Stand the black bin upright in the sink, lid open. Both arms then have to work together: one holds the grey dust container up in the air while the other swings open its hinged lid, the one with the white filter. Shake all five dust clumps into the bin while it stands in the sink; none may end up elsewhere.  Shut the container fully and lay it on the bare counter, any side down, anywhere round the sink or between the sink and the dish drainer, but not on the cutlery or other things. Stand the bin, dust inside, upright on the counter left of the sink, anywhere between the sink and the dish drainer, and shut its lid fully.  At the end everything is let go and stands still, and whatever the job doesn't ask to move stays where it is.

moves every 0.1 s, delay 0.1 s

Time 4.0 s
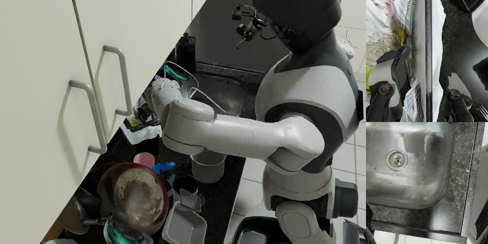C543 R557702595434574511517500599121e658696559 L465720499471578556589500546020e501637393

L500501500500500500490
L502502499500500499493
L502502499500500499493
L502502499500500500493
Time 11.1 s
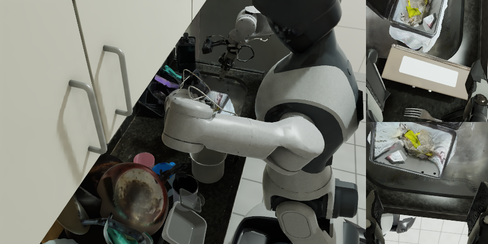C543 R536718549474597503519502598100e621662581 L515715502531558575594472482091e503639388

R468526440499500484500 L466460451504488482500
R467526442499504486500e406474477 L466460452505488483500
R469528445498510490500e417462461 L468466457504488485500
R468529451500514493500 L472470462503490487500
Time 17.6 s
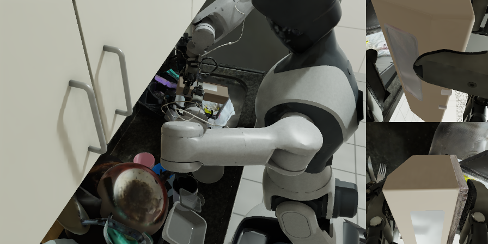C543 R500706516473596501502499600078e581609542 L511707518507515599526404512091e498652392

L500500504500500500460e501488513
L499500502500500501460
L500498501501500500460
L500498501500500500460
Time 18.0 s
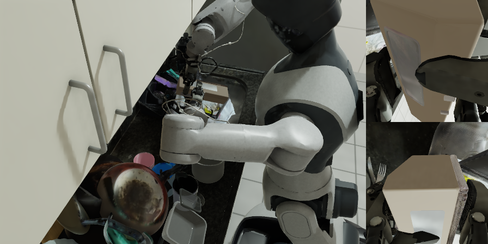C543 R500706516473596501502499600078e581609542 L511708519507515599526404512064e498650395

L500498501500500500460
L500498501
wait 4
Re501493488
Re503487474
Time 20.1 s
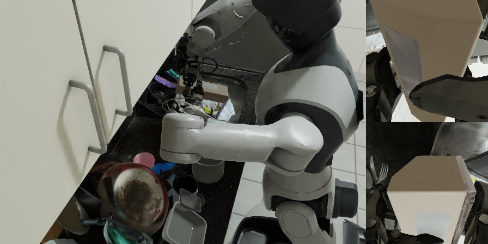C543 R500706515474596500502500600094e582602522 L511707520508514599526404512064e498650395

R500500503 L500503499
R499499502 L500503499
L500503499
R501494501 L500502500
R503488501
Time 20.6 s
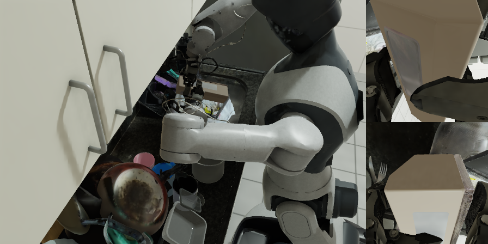C543 R500706516474596501502500600095e583602522 L511707520507515599526404512064e498650395

R507477503499499501500
R510470504499497503500
R515471514498492509500 Le501492507
R521476523496487513500 Le501491508
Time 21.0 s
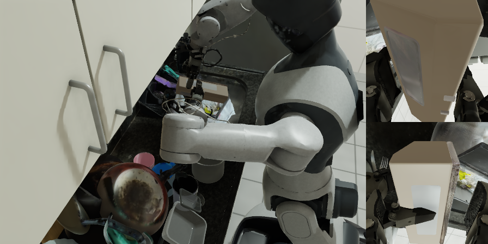C543 R503697518470595499498500600095e591600524 L511707520507515599526404512064e498650396

R527487534494482518500 L500499500501501502490
R529496541493479523500 L500499501502501503490
R531505538490478522500 L502499503503502510490
R529508533488477522500 L504499505505504517490
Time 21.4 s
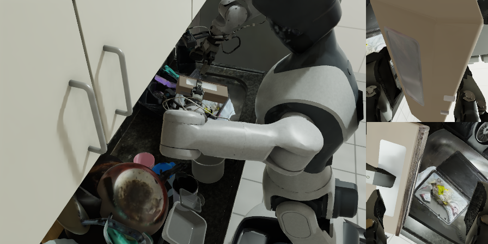C543 R514693534445581478463500593095e615604544 L511707520508513599533406510064e498648399

R522512523485477521484 L506498508508508525490
R517516514482477520484 L507498510511510532490
R511520506479477519489 L508499511511510535490
R507523501478477518500 L509500511511510536490e503498525
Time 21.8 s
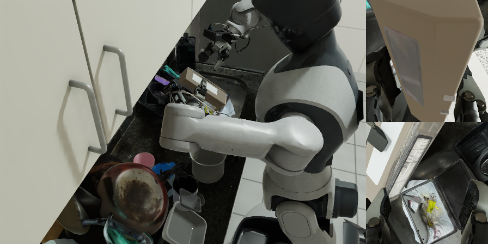C543 R521698540440559447434501575081e628622565 L514705523515505599566425494064e498649404

R504522500480479515500 L509499511512511537490
R502519500482483513500 L509500511511511537490
R500513502487489510500e485541512 L507499510510510532490
R502512503491493505500e481508505 L507499509508509528490
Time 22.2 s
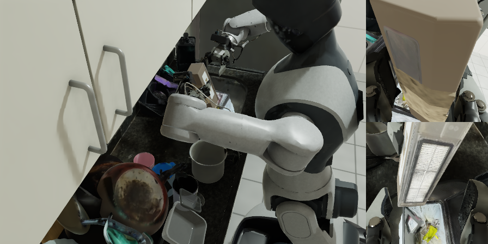C543 R524705539451528417414499550080e627655582 L518705528530499595593477471064e499649413

R503511501496496500500 L504499506505506520490
R501506500 L504499504503505513490
L503501501501503506490
Re497492499
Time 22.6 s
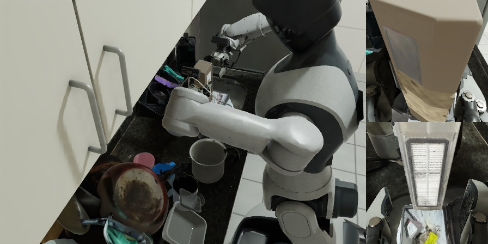C543 R524707540454525415412500547080e623656583 L519704530535500594594498465064e500648417

Re497492499
hold
hold
hold
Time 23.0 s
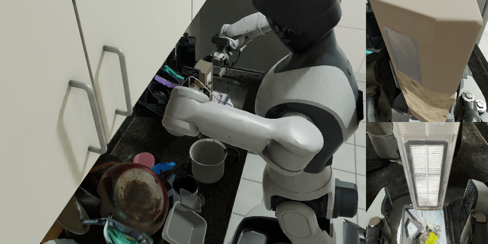C543 R524707539454525415412500547080e623655583 L519705530536500593593499464064e500647417

hold
hold
hold
hold
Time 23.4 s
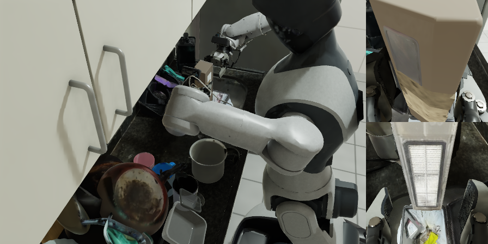C543 R524707540454525415412500547080e623655583 L519705530536500593593499464064e500647417

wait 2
R500501497 L500499500
R499502495 L501498499500498500490
R498504488 L503497498
R498506483e486482498 L504497496500498500490
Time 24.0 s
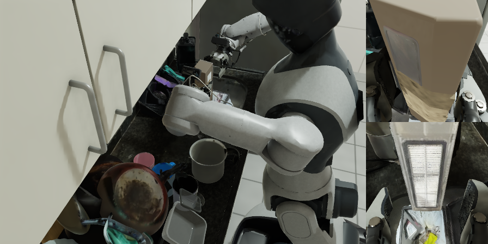C543 R523708539454525415412499548080e622654582 L520704530535500594594499465064e500646417

R499506480e483479497 L502497497500497500490
R500507480 L502498498
R499505485 L502498499
R501504490
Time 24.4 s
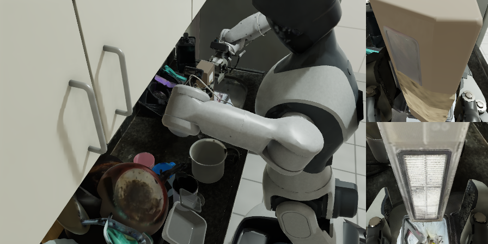C543 R522710532454525415412499548080e617649582 L521704529532501595595499468064e500645416

R500502494500500500464e491489497
R500501496500500500464e490487496
R501501498500500499475
R502501497500499499484 Le502497504
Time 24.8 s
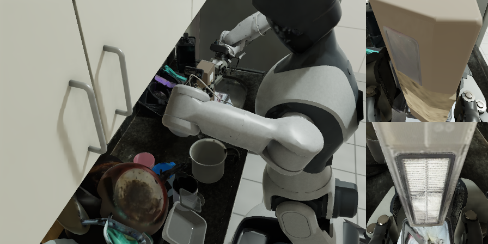C543 R522710531453525415412499548061e614646581 L521704529532501595595498468064e500645416

R502501497500499499485 Le502497504
R502501497500499499485
R502501497
R502501498
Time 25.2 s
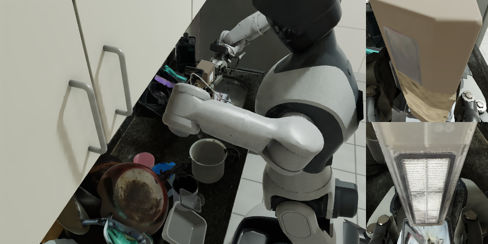C543 R522710531453525415412499548061e614645581 L521704529532501595595499468064e501644416

R502501498
R502501497
R502501497
R502501498
R502501498
R502501497
R502501497
R501501499499500499514 L500499501
R501500500 L500499502
R500500499
R498500499500500500492e491491497
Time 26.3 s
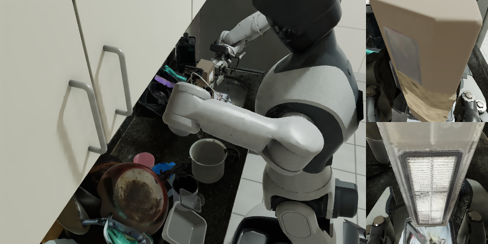C543 R522711530454525415412500548073e613645581 L520703529532500595595499468064e501644417

R498500500500500501472e490489496 L502502499
R500502501501500500474 L502502499
R502502499500500499484
R501501499500500499484
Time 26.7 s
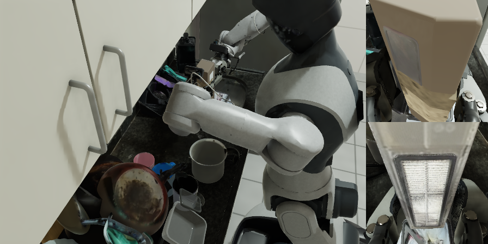C543 R521710530453525415412499548061e611643580 L521703529532500595595499468064e501644417

R501501499500500500484
hold
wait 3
R502501502501500499490 L500501502
R503503505502500499490 L500503503499500501490
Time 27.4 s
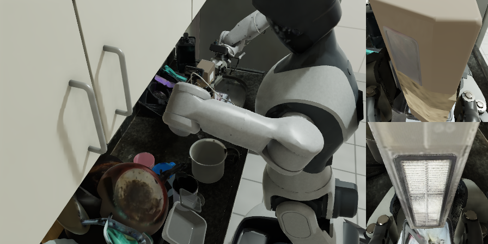C543 R522711530453525415412500548061e611642580 L521703529532500595595499468063e501644417

R505506510504499498490 L501506505497499502490
R507508515506499496490e495486495 L502508507496499502490
R509510519508500496490e495482493 L503509509495500503490
R510511522509500496490 L503510511494500504490
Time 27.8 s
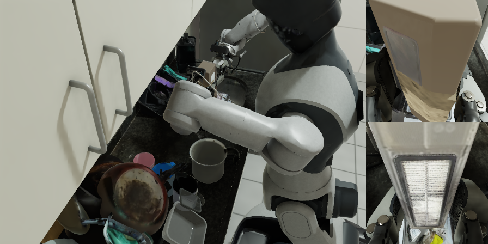C543 R525714536455534417412500548061e611640579 L523707532532506594595499468063e502643420

R510510524507500497490 L503508513491500505490
R510508524504500498490 L504505515490500506490
R511506523500500501490e497499500 L506501517488500508490
R511506523498500502490e495502501 L507501518486500509490
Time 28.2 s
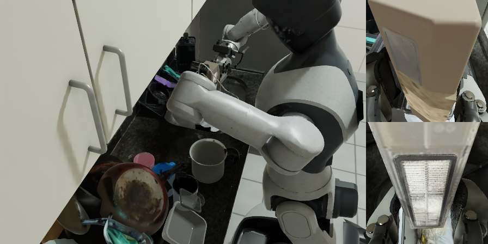C543 R529718544456540420412500548061e612638578 L525710536532520593595501467063e505640424

R511509523497500501490 L506502517485499509490
R511509522496500502490 L506502517485500509490
R509509519496501502490e494511504 L505501516487500508490
R506507516497501502490e491507502 L503500514489500508490
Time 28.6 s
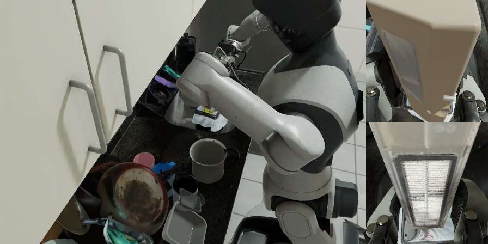C543 R534721553456536418412500547061e611642580 L529712543528543586594505467063e512631430

R506506515 L502499511491500506490
R506504515502500500490 L502497510492500506490e507495506
R508502518506500498490 L502495510493499505490e506497505
R509500521509500496490 L503493511493499505490
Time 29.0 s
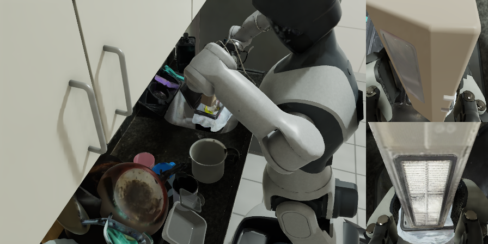C543 R537724558456536418412500548061e609642580 L531713547524557578594508465063e517627435

R510498524512500494490e494477490 L502492512493500505490
R511497526514500494490e491473488 L501492512493500506490
R510497524513500494490 L501493511493500506490
R509497521511500495490 L501493510494500505490e503503506
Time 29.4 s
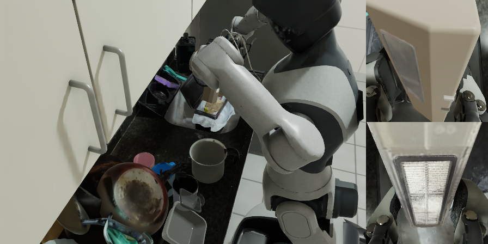C543 R542724567459552425412500547061e608635577 L533711550520568571593509465063e521625439

R506498515508500496490 L500494508496500504490e497506502
R504499510506500497490e489488492 L500495507
R498492499503500499490e487485489 L495489498
R494487489 L492484489
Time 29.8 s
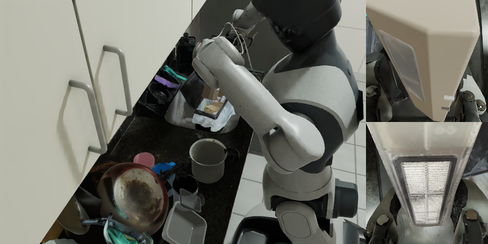C543 R544723572462561430412500548061e606630574 L533710552518572567593511464063e521626440

R498497498 L496493498
R505509511 L503506512e496514507
R502504504 L500501505e492510500
R495491491e492489491 L494488492
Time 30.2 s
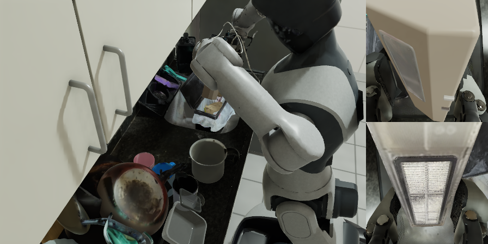C543 R544722572462561430412500547061e604628572 L533710552518572567592511464063e520627439

R497496498e491494495 L496493499
R504509511 L503506512
R502508504499500501490 L502506507502500499490
R496499492497501502490 L497498497505500498490e486508489
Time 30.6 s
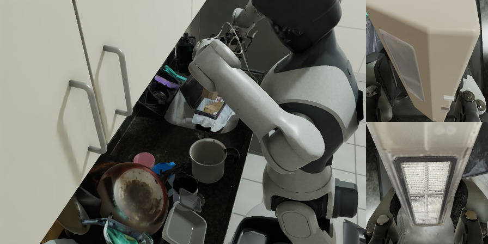C543 R544723572462561430412500547061e603627572 L533710552518572567593511464063e518628438

R487489476493501504490 L490490487510500495490e476506472
R482484466490501505490 L488487481514500492490
R478483459489501506490 L485487475516500491490
R477483456489500506490 L484488473517501491490
